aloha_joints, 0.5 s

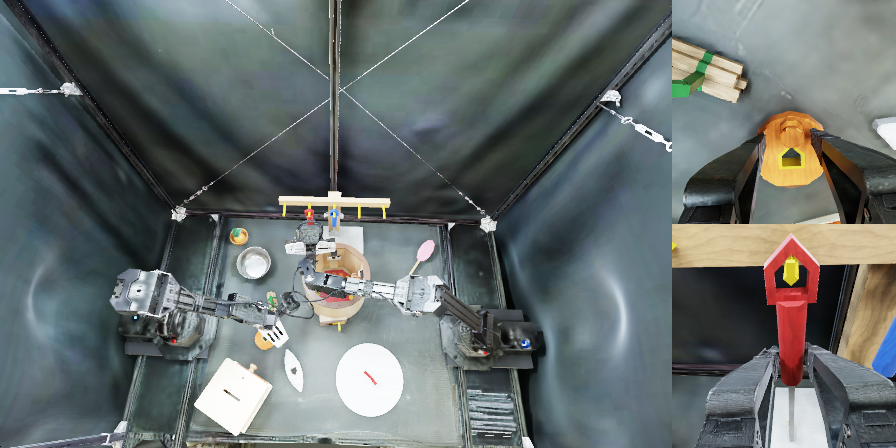R joints -11 40 -24 -81 71 104, 307 70 212, 97 9 -22, 9 -100 -2, 17. L joints 0 2 42 3 43 -47, 0 188 28, 3 -3 -100, -72 -69 0, 34. Camera -204 -17 1252, 44 0 -90, 3 -100 1
[-0.004, 0.031, 0.740, 0.045, 0.746, -0.815, 0.55, -0.200, 0.693, -0.415, -1.412, 1.237, 1.815, 0.28]

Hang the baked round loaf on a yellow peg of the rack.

[-0.002, 0.055, 0.735, 0.052, 0.723, -0.814, 0.54, -0.198, 0.687, -0.414, -1.412, 1.237, 1.815, 0.62]
